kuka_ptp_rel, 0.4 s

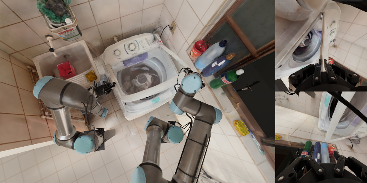R joints 61 -128 125 -124 -106 20, 347 -426 278, 37 -53 -76, 82 58 0, 79. L joints 68 -53 147 -248 -127 -281, 421 104 11, 45 -82 -35, 55 -5 83, 15. Camera 102 -8 993, 24 -7 -97, -10 -99 5

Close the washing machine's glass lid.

R: PTP_REL {A1 0.14, A2 0.08, A3 0.11, A4 -0.11, A5 -0.10, A6 0.15}
R: GRIP(78.8)
L: PTP_REL {A1 -7.80, A2 21.73, A3 -1.84, A4 -24.76, A5 10.63, A6 7.01}
L: GRIP(14.8)
